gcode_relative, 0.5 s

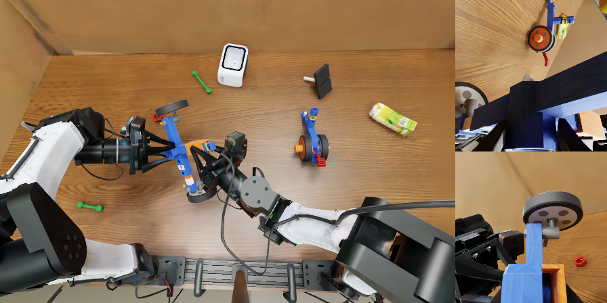R 266 103 224, 69 72 4, 63 -57 -53, 27. L 271 184 193, 17 -88 -44, 40 -34 85, 33. Camera 42 6 748, 38 5 -92, 2 -100 -5

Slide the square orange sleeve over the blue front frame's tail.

T1 G91 G1 X1.2 Y4.3 Z0.6 A-1.9 B1.1 C0.4 S6.4
T2 G91 G1 X0.7 Y0.0 Z0.6 A0.1 B-0.1 C0.0 S11.7
